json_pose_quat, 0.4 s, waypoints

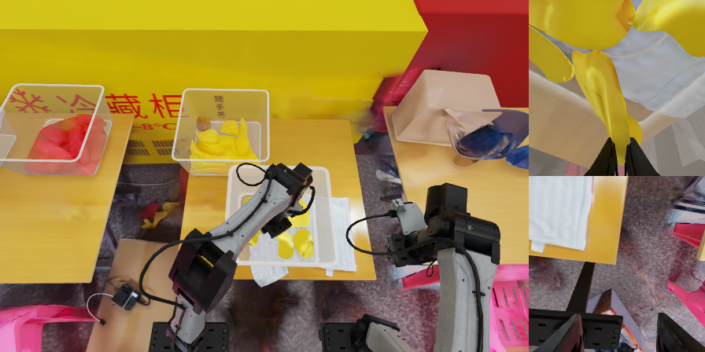R 188 -287 171, 12 -4 -99, 16 -99 6, 47. L 274 38 75, -7 21 -97, -82 -57 -7, 8. Camera 27 50 850, 47 -2 -88, 0 -100 2
{"right": {"position": [0.188, -0.287, 0.171], "rotation": [0.026, 0.995, 0.081, 0.056], "gripper": 0.047}, "left": {"position": [0.274, 0.038, 0.075], "rotation": [0.079, -0.882, 0.457, 0.080], "gripper": 0.008}}

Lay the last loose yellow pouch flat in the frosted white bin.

{"right": {"rotation": [0.028, 0.995, 0.082, 0.057], "gripper": 0.048}, "left": {"position": [0.234, 0.018, 0.030], "rotation": [0.018, -0.878, 0.458, 0.140], "gripper": 0.004}}
